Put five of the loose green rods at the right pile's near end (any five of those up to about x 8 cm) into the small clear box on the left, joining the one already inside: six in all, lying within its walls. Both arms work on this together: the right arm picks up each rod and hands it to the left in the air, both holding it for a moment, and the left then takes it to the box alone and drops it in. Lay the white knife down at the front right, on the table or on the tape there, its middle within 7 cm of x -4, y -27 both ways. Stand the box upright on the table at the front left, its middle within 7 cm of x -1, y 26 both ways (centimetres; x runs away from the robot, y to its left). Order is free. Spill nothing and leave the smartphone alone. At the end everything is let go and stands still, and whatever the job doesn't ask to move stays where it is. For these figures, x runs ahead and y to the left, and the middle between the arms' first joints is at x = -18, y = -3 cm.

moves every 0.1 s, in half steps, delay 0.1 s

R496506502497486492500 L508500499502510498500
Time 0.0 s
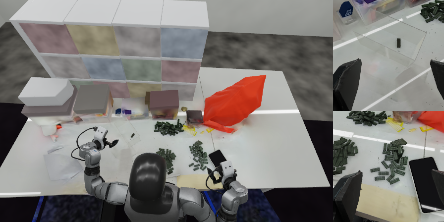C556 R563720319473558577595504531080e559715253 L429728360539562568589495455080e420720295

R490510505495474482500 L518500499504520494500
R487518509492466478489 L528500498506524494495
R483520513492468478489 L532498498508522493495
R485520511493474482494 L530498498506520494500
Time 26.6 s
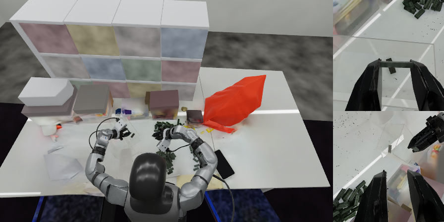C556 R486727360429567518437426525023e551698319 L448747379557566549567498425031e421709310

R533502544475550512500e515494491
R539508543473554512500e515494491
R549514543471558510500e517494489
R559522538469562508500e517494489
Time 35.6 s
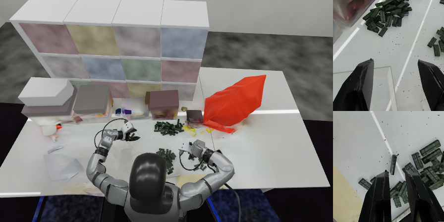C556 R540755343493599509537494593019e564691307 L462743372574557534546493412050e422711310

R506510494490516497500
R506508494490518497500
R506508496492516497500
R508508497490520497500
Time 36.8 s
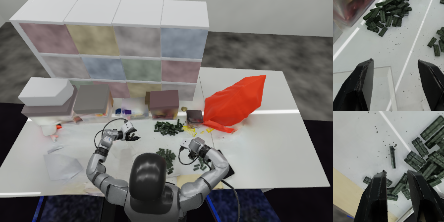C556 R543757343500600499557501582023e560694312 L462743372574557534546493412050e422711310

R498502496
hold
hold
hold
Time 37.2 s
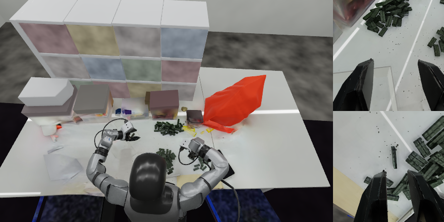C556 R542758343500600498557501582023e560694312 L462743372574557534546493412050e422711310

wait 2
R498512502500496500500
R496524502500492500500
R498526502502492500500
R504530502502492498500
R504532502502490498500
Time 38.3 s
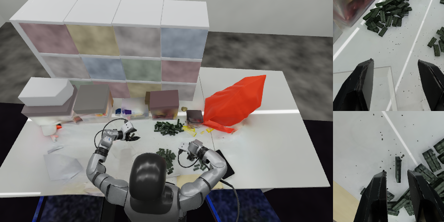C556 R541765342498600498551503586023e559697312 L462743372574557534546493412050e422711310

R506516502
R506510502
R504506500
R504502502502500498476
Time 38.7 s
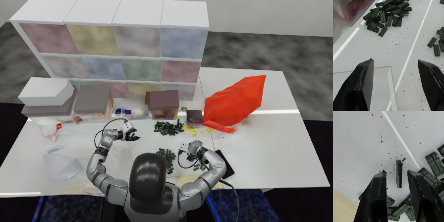C556 R541767342498600498551503586023e559698312 L462743372574557534546493412051e422711310

R504502500502498498476
R504502500500500498489
R504502500
R504502500
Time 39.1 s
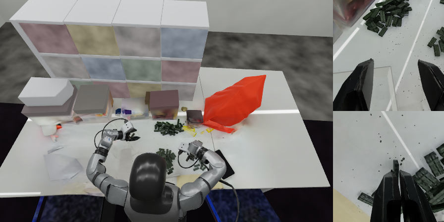C556 R541767343499600498551502586004e559699312 L462743372574557534546493412051e422711310

R502502500
R500496500502496500496 L504498498
R498488500504490502496 L510494495500504498500
R494478502510480503496 L516490493500508496500
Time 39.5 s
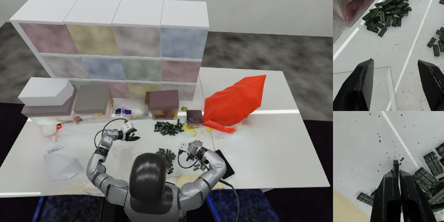C556 R541767343499600499550502586004e559698312 L463743372575557534546493411051e422711310

R488470503513472507496 L518488493500510494500
R484472505513472507496 L517488491500510494500
R480470507513474507496 L519488491502510494500
R478470508513474507496 L523488490502510494500
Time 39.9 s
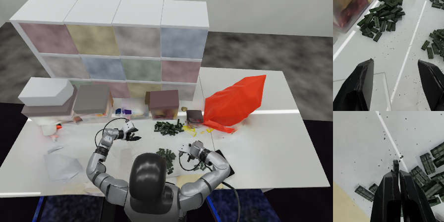C556 R541763343496600505538497592004e562695309 L465741370577555531542492409051e422710310

R479466510513472507497 L525486490502510494500
R482476505508480505496 L522490492500508496500
R482476505508480505497 L519490491500508496500
R480472505511478507497 L521490490500508494500
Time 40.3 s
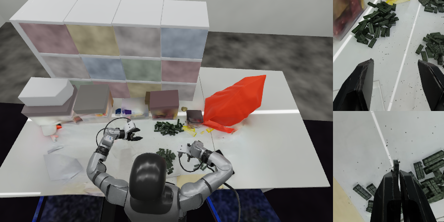C556 R538759344492599510526493596004e564692308 L468739369580553527537492407051e422710311

R480466507513474507497 L525486488499510492500
R482474505508480505497 L520490493500508494500
R482476505508480505497 L520488493500508494500
R480474507510478505497 L521488490500508494500
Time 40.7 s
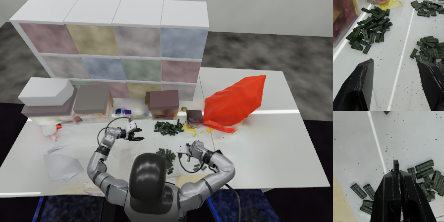C556 R535755344487598514515488598004e565690306 L471737368583551524533491406051e422710311

R478468508513474507497 L525486488500510494500
R482474505508480505497 L521490490500508496500
R482474505508480505497 L520490493500508496500
R480472507511476507497 L521490490500510494500
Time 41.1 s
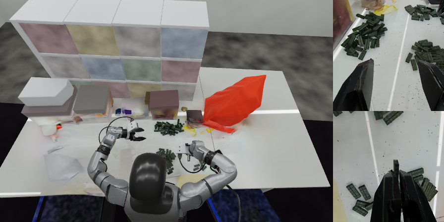C556 R533751345482597517503483599004e566688305 L473734367585549520528491405051e423710312

R478468508513472507497 L525486488500512494500
R482474507510480505497 L519490491500508494500
R480474507510480505497 L519490491500508494500
R480470507513478507497 L523488490500508494500
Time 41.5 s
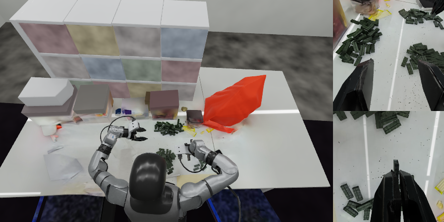C556 R530748346477595519491478597004e567686303 L476733365587547516523490403051e424710313

R477464510515474507497 L525486488500510494500
R480472507510480505497 L519490491500508496500
R480472507510480505497 L519490491500508494500
R480470507511478507497 L521488490500510494500
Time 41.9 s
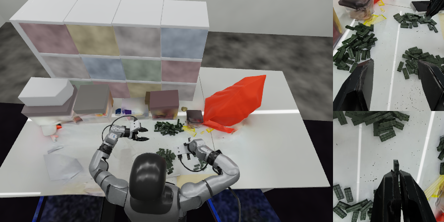C556 R527744347471593522480472594004e567685302 L479731364588545513519490402051e424710314

R479464510513474507497 L525484488500512494500
R484472507510482505497 L519490491500508496500
R487472509510482505497 L519490491500508494505
R485470509513480507497 L521488490500508494505
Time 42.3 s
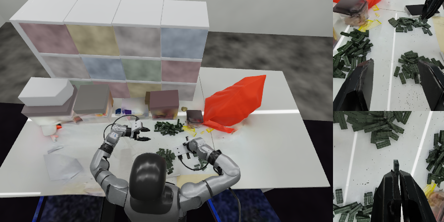C556 R524740347465591522469466589004e568684301 L482728363590543509514490401051e425710315

R479464510515474507497 L525486490500510494500
R485470509510482505497 L519490491500508496500
R485470509510482505497 L519490491500508494500
R485470509511480507497 L521488488500510494500
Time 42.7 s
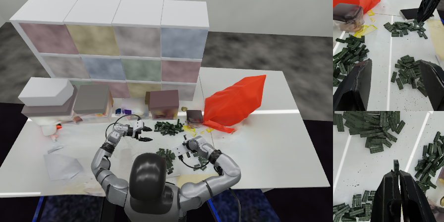C556 R521736348459589523460460582004e568683301 L485726362591541505510490401055e426710316

R479464510515476507497 L525484488500512494500
R485470509510482505497 L519488491500508494500
R483470509510482505497 L519490491498508494500
R481470509511478507497 L519490491498508494500
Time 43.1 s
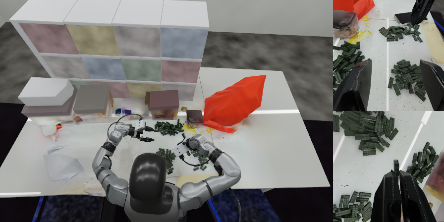C556 R519733349454586523452455575004e568683301 L488724360592538500504490401055e427709317

R477464510513474509497 L525486488500510494500
R482470507511482507497 L518492493500508496500
R480470507511482507497 L518490493500508496500
R478468508513478507497 L519488491500510494500
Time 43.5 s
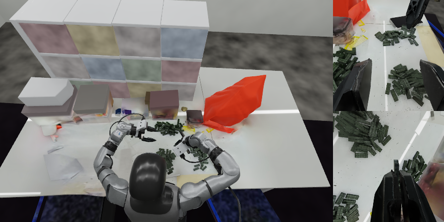C556 R516729349449583521444449566004e567683303 L491722359593536496500490400055e429709318

R477462510515474507497 L523486490500510494500
R482470507511482507497 L520490493500508494500
R484470505509484507497 L518490493500506496500
R482470507509484507497 L516490493500506496500
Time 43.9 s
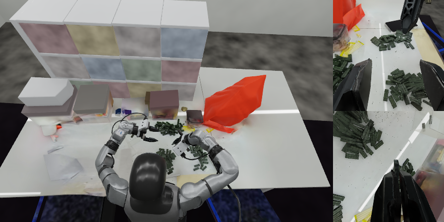C556 R513725350444581519438444555004e566683304 L493720358594534492495491401055e430709319

R480468507511480507497 L519488491500508494500
R482468507511482507497 L519488491498510494500
R488474505508486505497 L516492493498508496500
R486474505508488505497 L514492495500506496500
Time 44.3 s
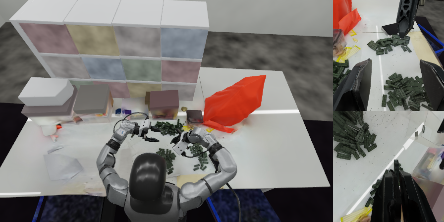C556 R511722351440578517435440546004e565684306 L496718357594532488491491401055e431709320

R486474505508488505497 L514494493
R486474505507488508497 L516492493500506496500
R488476505506488506497 L514492493500506496500
R488476505506490506497 L514492495500506496500
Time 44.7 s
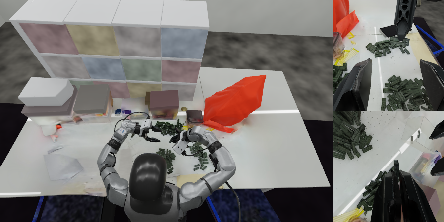C556 R509721351438577515432438540004e564684308 L497717356594531486488491401055e432709321

R486476505506490506497 L512494497
R488476505506492506497 L512494495
R488478505506492506497 L512494495500504496500
R492480505504494506497 L510496495
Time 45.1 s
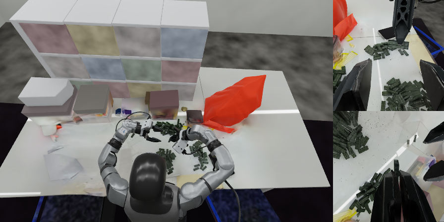C556 R508719351436576513431436534004e563684309 L498717355594530484486491401055e433709322

R490480505504492506497 L510494495500504496500
R490478505506490506497 L510494495500504498500
R488476503507488508497 L512494495500506496500
R490476503507488508497 L512494495500506496500
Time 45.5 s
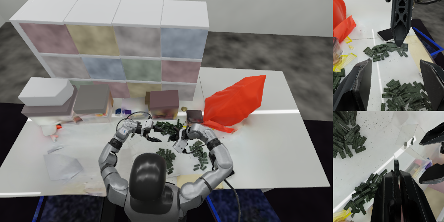C556 R507718352435575511430435530004e562685311 L499716355594529483485492401055e434709322

R490476505507488508497 L512494495498506496500
R488476505509488507497 L512494495500506496500
R488476505509490507497 L512494495500506496500
R490478503506492506497 L510496497
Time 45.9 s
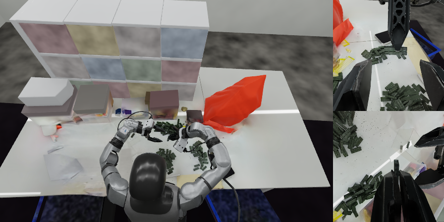C556 R506717352432573509430433523004e560685312 L500715354594528480482492402055e435709323

R492480503504496506497 L508498497
R494482502502498506497 L506498498
R494484502 L504498498
R494484502 L504498498
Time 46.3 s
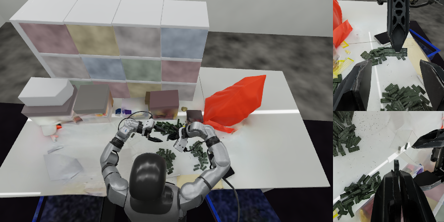C556 R506716352432573508430432520004e560685313 L501715354594527480481492402055e435709323

R494484502 L506498498
R494486500 L504500500
R496490500
R498494500
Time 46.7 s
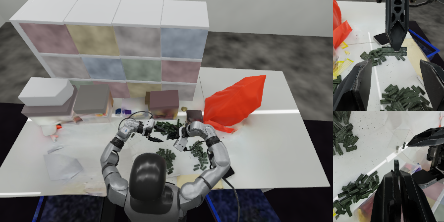C556 R505715352431572509431431520004e560685313 L501715354594527479481492402055e435709323

hold
hold
hold
hold
